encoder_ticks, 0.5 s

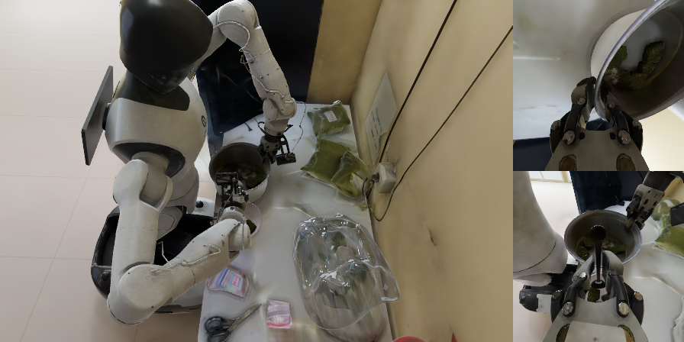R joints -135 10 110 -131 -43 -34 -15, 224 -84 178, -4 95 -32, 100 5 4, 14. L joints 130 85 -114 -105 -44 -24 -30, 328 88 109, -18 -19 -97, -87 -43 24, 7. Camera 311 -726 1147, -1 59 -81, 100 3 1
509,2160,3305,555,1559,1661,1877,14,3530,3013,745,857,1544,1778,1703,7

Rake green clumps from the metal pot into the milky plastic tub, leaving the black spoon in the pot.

481,2168,3304,578,1535,1662,1822,0,3530,3013,745,857,1544,1778,1703,0
